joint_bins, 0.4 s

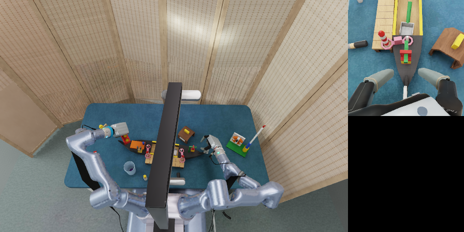R joints 4 -73 54 -125 -14 37 -57, 378 -223 178, 4 66 -75, 100 -8 -3, 37, tips 3 70 132, 5 129 139, -7 87 84, -25 86 81, -44 91 80. L joints -76 -55 43 -75 100 64 -13, 437 317 169, 9 25 -96, 51 -84 -17, 8, tips -1 77 133, 1 110 140, 11 83 87, 29 83 82, 48 89 80. Camera -164 -31 1333, 55 0 -83, 2 -100 2

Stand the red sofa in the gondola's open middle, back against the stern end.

128 128 128 128 128 128 128 102 128 128 128 128 128 128 128 128 128 128 128 128 128 128 128 111 122 124 121 133 123 132 0 128 128 128 128 128 128 128 128 128 128 128 128 128 128 128
